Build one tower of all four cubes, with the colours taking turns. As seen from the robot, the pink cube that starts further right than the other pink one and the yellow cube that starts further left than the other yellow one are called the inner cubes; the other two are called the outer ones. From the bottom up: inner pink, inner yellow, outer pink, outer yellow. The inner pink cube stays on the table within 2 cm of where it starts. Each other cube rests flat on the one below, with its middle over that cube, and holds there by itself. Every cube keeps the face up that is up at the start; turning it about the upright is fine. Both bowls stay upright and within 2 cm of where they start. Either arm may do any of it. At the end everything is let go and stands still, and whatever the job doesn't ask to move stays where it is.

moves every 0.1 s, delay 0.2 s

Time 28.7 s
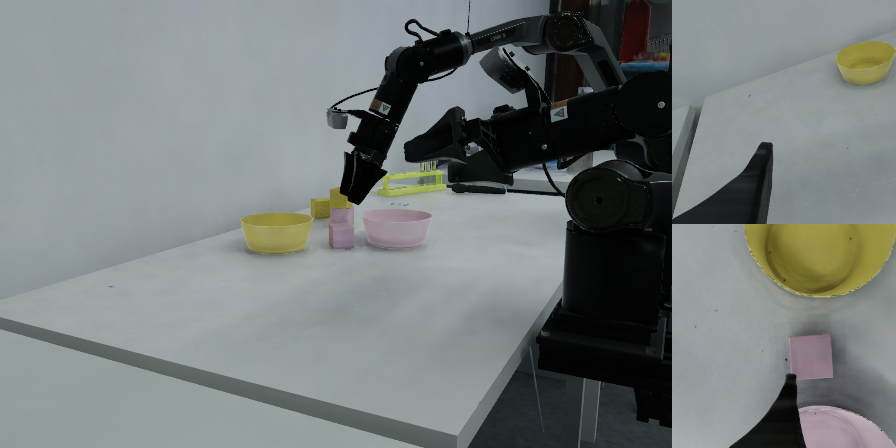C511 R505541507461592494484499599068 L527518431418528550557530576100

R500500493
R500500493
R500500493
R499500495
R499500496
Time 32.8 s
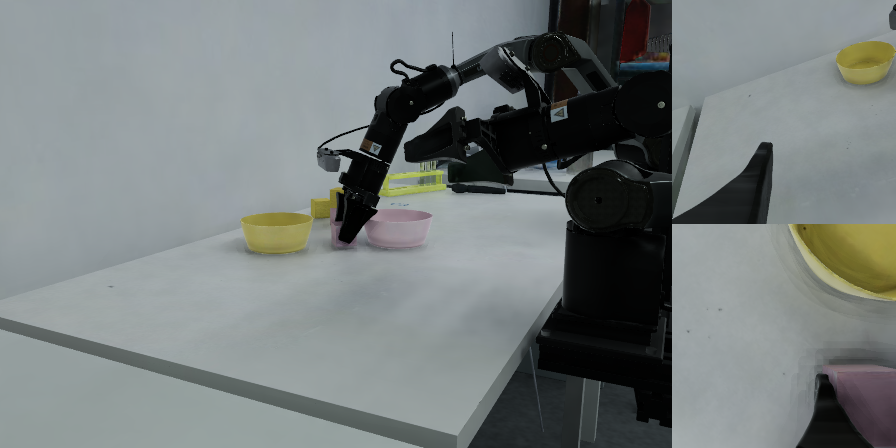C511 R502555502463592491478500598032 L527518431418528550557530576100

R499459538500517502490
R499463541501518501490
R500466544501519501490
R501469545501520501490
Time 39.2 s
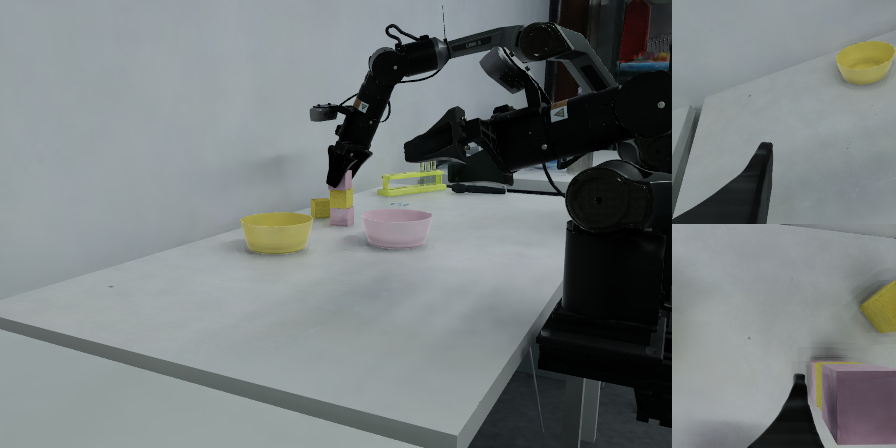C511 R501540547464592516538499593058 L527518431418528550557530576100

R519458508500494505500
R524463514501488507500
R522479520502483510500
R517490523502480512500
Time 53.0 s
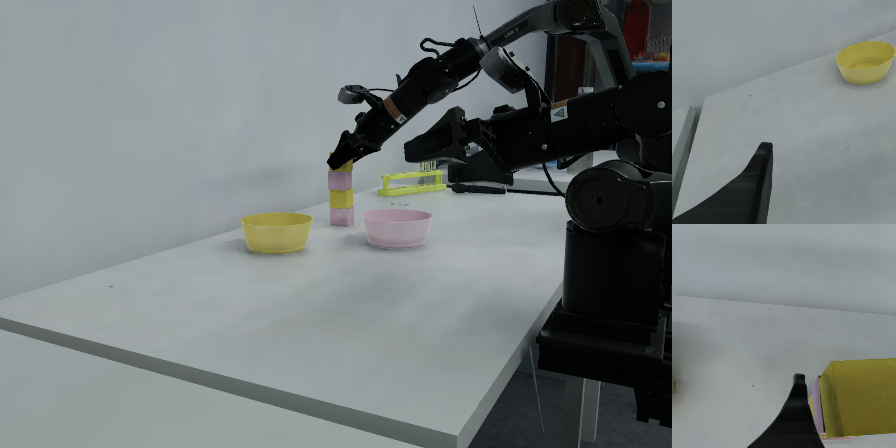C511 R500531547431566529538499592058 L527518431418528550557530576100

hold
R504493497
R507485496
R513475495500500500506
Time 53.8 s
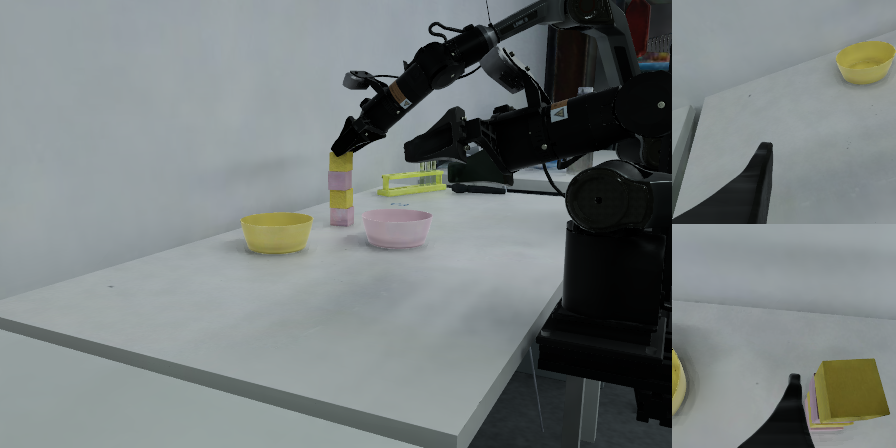C511 R503523545430566529538500592065 L527518431418528550557530576100

R523481493
R516489496
R510495498
R506499499
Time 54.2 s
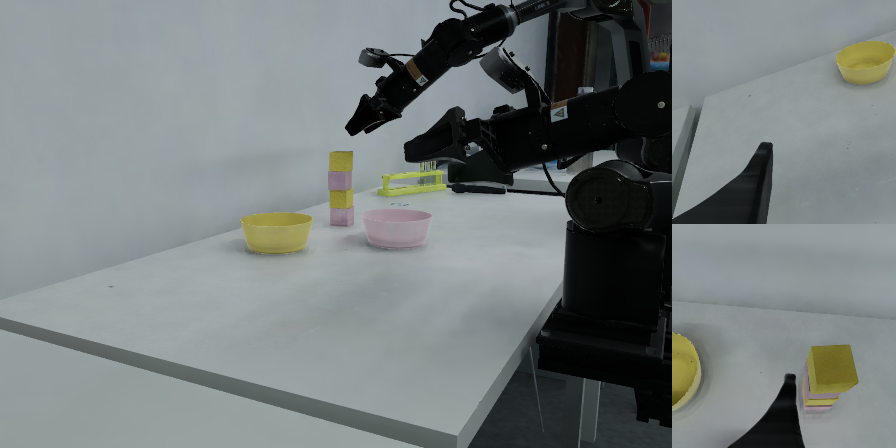C511 R510514542430565529539500592069 L527518431418528550557530576100

R505501500
R505501500
R504500500
R503499500
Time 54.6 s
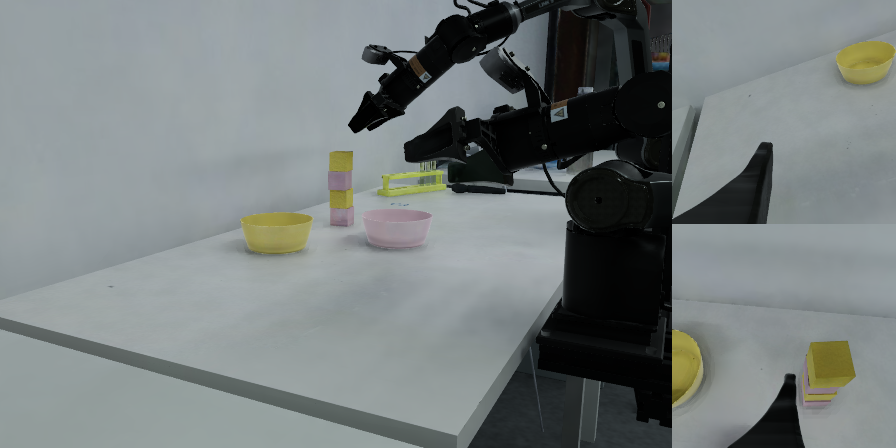C511 R511514542431566529539500592069 L527518431418528550557530576100

hold
hold
hold
hold
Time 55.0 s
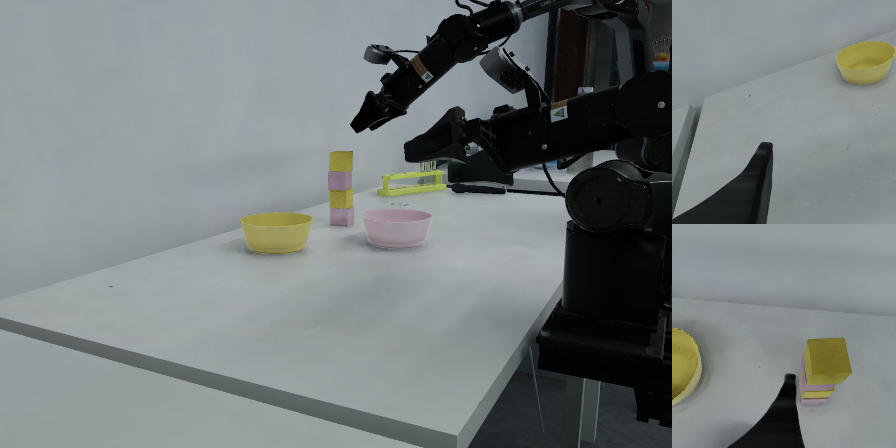C511 R511514542431566530539500592069 L527518431418528550557530576100

hold
hold
hold
hold
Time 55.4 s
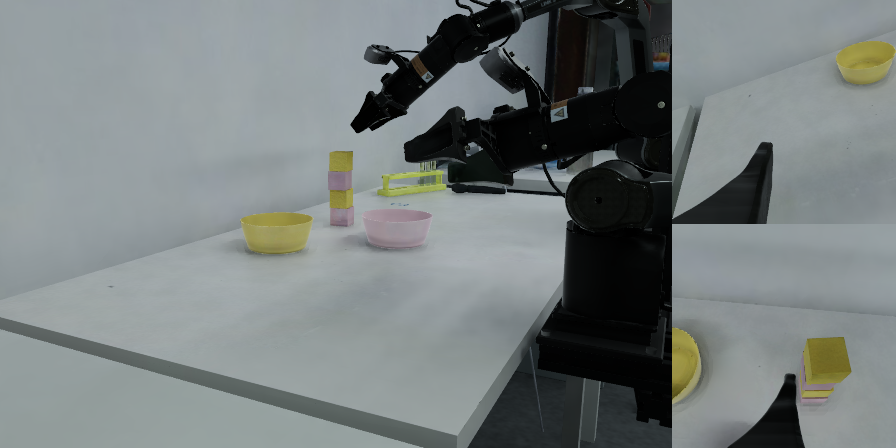C511 R512514542431566530539499592069 L527518431418528550557530576100

hold
hold
hold
hold
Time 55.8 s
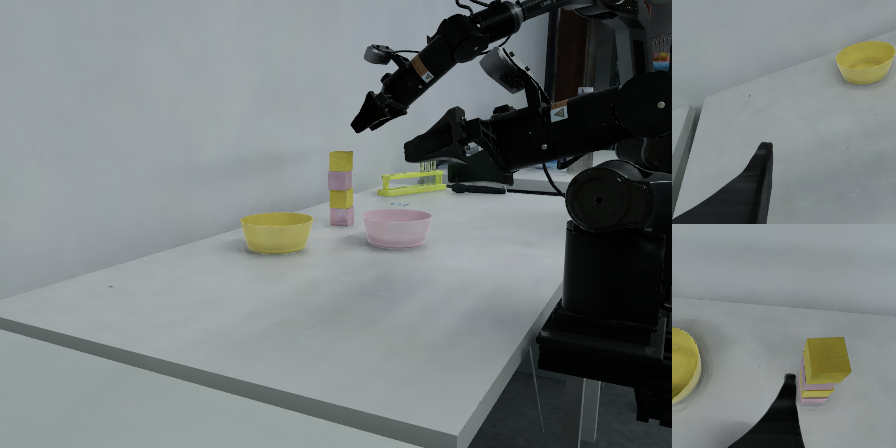C511 R512514542431566530539499592069 L527518431418528550557530576100

hold
hold
hold
hold
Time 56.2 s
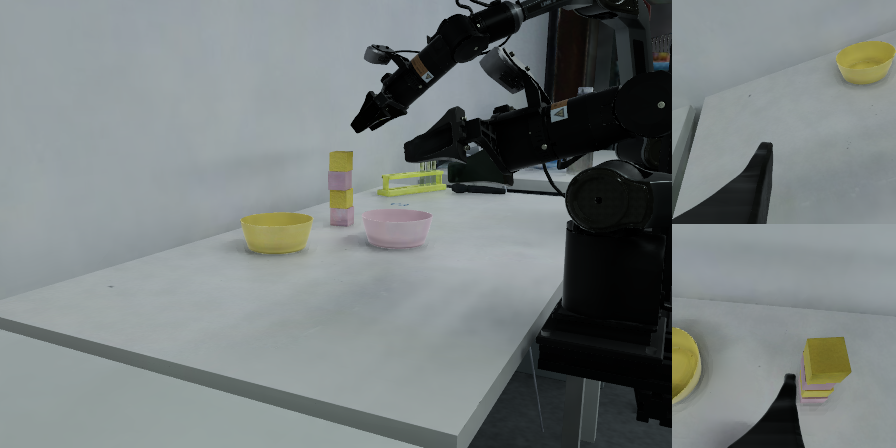C511 R512514542431566530539499592069 L527518431418528550557530576100

done
